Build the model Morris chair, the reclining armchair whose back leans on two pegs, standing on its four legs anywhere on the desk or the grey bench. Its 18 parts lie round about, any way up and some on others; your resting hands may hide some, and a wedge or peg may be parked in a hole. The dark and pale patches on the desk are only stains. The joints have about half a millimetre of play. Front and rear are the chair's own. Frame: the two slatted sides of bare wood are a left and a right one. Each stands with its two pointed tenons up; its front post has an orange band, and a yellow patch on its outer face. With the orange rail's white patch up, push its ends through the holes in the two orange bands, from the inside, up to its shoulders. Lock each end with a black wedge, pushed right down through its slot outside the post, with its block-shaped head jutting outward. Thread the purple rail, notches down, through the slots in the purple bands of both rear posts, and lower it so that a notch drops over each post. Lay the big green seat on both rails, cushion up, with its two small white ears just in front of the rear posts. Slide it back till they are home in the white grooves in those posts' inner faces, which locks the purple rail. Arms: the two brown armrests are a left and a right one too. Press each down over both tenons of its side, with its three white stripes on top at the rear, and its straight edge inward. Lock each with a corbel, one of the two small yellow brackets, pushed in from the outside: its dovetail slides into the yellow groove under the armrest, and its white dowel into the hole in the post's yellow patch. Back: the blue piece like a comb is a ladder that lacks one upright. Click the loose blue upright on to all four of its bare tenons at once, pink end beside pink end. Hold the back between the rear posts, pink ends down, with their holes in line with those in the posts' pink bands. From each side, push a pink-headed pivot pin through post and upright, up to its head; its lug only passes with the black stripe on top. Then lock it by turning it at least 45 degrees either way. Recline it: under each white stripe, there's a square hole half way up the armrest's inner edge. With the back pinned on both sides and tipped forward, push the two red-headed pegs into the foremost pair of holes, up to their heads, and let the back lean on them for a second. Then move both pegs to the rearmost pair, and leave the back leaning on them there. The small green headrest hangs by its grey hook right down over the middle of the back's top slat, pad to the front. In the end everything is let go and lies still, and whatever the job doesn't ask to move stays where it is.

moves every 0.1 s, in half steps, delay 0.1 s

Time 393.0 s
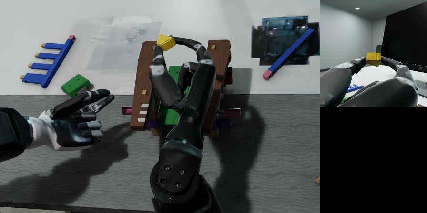C551 R483617371449465579584499554021e501664276 L451647376584482552493590544027e358619330

L510466488530498499500
L510466490530496499500
Re527498514 L511466492532496499500e515546481
Re533498515 L514468489532498499500e516554475
L510472490530494499500
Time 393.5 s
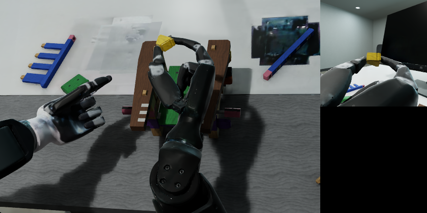C551 R483618371449466579584499554021e504664277 L453635375583466545491571570027e361627327

L509470492530494499500
L511472494533494501500e522550476
L510478496533492502500e527558469
Re520498511 L509486494529492501500
Re520498511 L509486494529492501500
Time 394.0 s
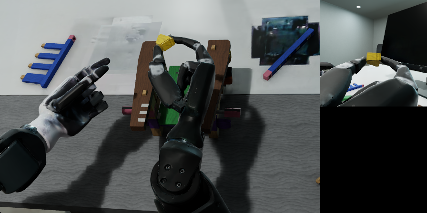C551 R483618372449466579584499554021e507664278 L456626374581454536486544589027e366638322

L511482496531490503500e530546475
L513484496531490505500e535552470
L511488496529490503500
L510488498529490503500
L510488498529490505500e534538472
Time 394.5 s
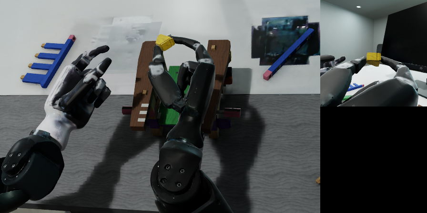C551 R483618372449466579584498554021e509664279 L458619373580447528476515596027e373646318

L511488496532488507500e539544467
L510496498528486507500
L512500498526486508500
L511496496528486509500e534530476
L511498496528488511500e538532471
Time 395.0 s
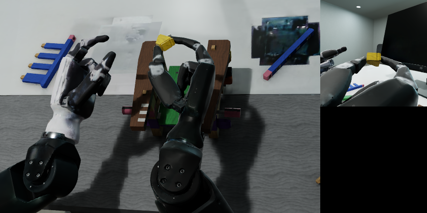C551 R483618372449466579584498554021e509664280 L461615372582446521466484592027e380653314

L508504501526486510500
L508506501526484512500
L512504498527484514500
L512504498527484514500e528516485
L514506498525484516500e530518483
